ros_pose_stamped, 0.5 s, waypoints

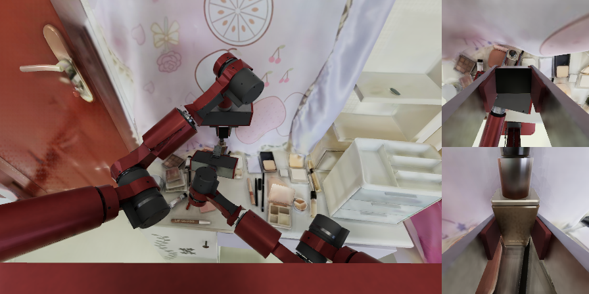R 637 -6 55, 91 -24 -34, -25 -97 1, 33. L 600 -11 195, 26 0 -97, 0 -100 0, 33. Base. Head 0 50. Camera 95 0 708, 65 0 -76, 0 -100 0
right_pose: {position: {x: 0.6368, y: -0.0056, z: 0.0549}, orientation: {x: 0.813, y: -0.100, z: 0.568, w: 0.076}}
right_gripper: {position: 0.0328}
left_pose: {position: {x: 0.5999, y: -0.0109, z: 0.1947}, orientation: {x: -0.991, y: -0.002, z: -0.131, w: 0.002}}
left_gripper: {position: 0.0326}
base: {forward: 0.0000, left: 0.0000, turn_left: 0.000}
head: {pan: 0.000, tilt: 0.872}

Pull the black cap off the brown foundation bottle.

right_pose: {position: {x: 0.6367, y: -0.0028, z: 0.0536}, orientation: {x: 0.812, y: -0.101, z: 0.569, w: 0.077}}
right_gripper: {position: 0.0000}
left_pose: {position: {x: 0.6000, y: -0.0107, z: 0.1946}, orientation: {x: -0.991, y: -0.002, z: -0.131, w: 0.002}}
left_gripper: {position: 0.0000}
base: {forward: 0.0000, left: 0.0001, turn_left: 0.000}
head: {pan: 0.000, tilt: 0.871}
